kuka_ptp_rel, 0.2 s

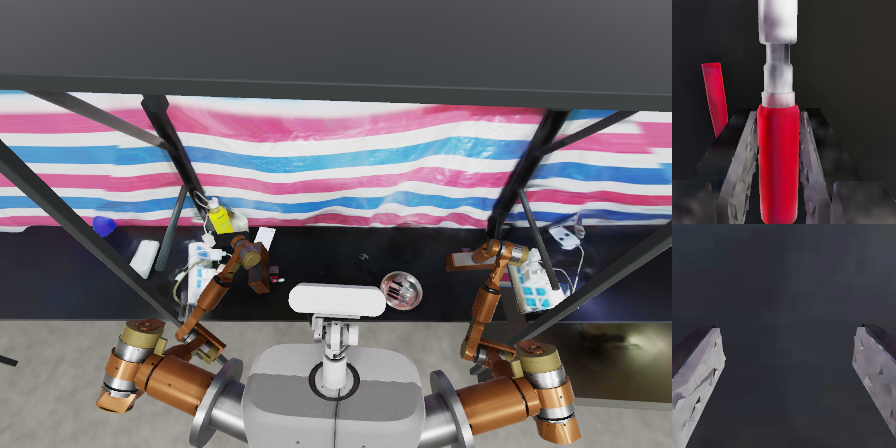R joints 150 -83 -61 -107 -1 124 -19, 481 -423 118, 26 0 -97, 12 -99 3, 44. L joints 31 86 -72 -101 -27 116 33, 424 268 50, 2 -18 -98, -98 -18 1, 12. Camera -132 -15 1280, 55 4 -83, 6 -100 0

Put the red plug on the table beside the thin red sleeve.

R: GRIP(43.7)
L: PTP_REL {A1 0.53, A2 -0.10, A3 0.28, A4 0.61, A5 0.26, A6 -1.32, A7 0.31}
L: GRIP(5.6)
